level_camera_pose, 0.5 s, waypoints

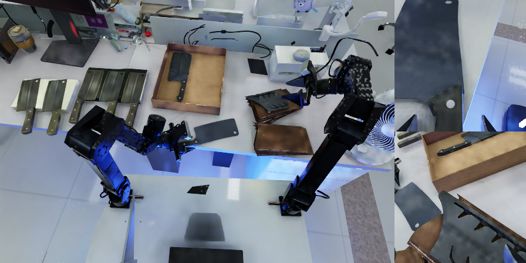R 338 667 561, -85 46 27, 41 22 88, 87. L -23 838 425, 83 52 18, 22 -1 -97, 51. Camera 847, 0 87 50, 100 0 0
R584667390415546527541522588087 L494709356583552518522499403051

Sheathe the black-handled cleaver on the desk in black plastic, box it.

R584667390415546527541522588088 L494710356582554519524498403000
